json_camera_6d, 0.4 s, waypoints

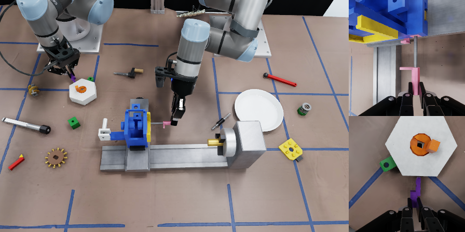R -398 -162 943, -2 50 87, -73 59 -35, 12. L -2 17 830, -21 85 48, -7 -51 86, 13. Camera 792, 5 -49 -87
{"right": {"position": [-0.398, -0.162, 0.943], "rotation": [0.688, 0.633, -0.353, -0.725, 0.591, -0.354], "gripper": 0.012}, "left": {"position": [-0.002, 0.017, 0.830], "rotation": [-0.975, -0.144, -0.167, -0.072, -0.507, 0.859], "gripper": 0.013}}

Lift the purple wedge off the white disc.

{"right": {"position": [-0.390, -0.171, 0.921], "rotation": [0.658, 0.657, -0.368, -0.753, 0.564, -0.339], "gripper": 0.000}, "left": {"position": [-0.012, 0.016, 0.830], "rotation": [-0.976, -0.149, -0.157, -0.073, -0.458, 0.886], "gripper": 0.000}}
